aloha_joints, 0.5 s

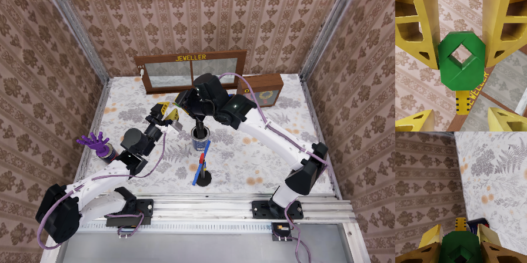R joints 49 92 99 -39 -3 76, 292 66 345, 49 69 -53, -13 -54 -83, 28. L joints -39 57 27 42 -4 59, 297 109 317, 84 -51 20, -14 -55 -83, 38. Camera -172 -22 947, 50 4 -86, 2 -100 -4
[-0.674, 0.998, 0.469, 0.740, -0.075, 1.029, 0.41, 0.862, 1.613, 1.735, -0.679, -0.058, 1.324, 0.30]

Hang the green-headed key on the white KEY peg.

[-0.667, 1.083, 0.526, 0.780, -0.065, 1.028, 0.41, 0.862, 1.613, 1.735, -0.679, -0.058, 1.324, 0.00]
